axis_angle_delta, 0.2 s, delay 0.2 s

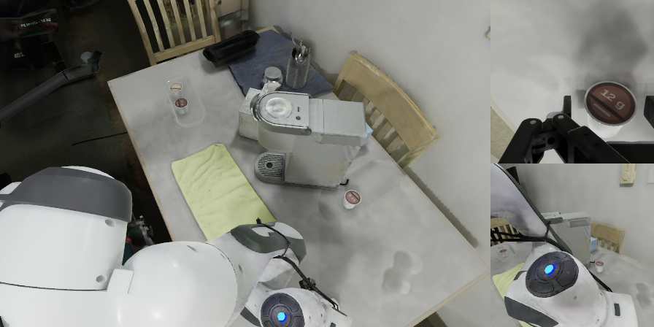R 506 -360 24, 41 -11 -91, 27 96 1, 74. Camera 291 -336 888, 27 44 -86, 86 -51 0

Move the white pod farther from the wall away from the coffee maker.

position: -0.5 0.1 0.0; rotation: -0.65 0.76 -0.04 0.4; gripper: 6.2
